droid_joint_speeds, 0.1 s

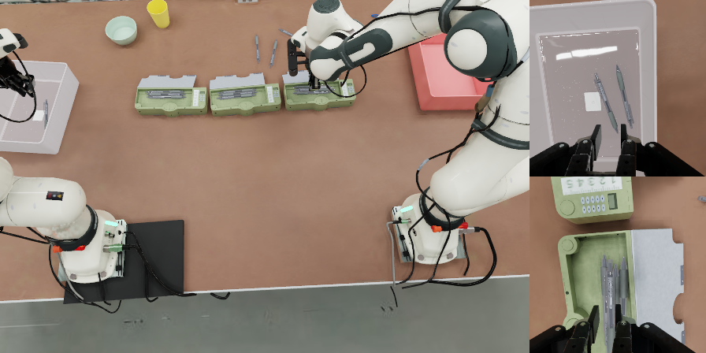R joints 13 25 20 -122 -15 144 -44, 479 -207 73, 1 -1 -100, 100 -3 1, 22. L joints -5 1 29 -139 2 141 31, 440 735 158, 0 3 -100, -16 -99 -3, 26. Camera -247 -3 1105, 35 -2 -94, -5 -100 0

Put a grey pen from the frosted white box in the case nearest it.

[0.01, 0.00, 0.00, 0.01, 0.00, 0.00, 0.01, 0.75, 0.08, 0.28, 0.03, -0.03, -0.28, 0.27, -0.09, 0.70]
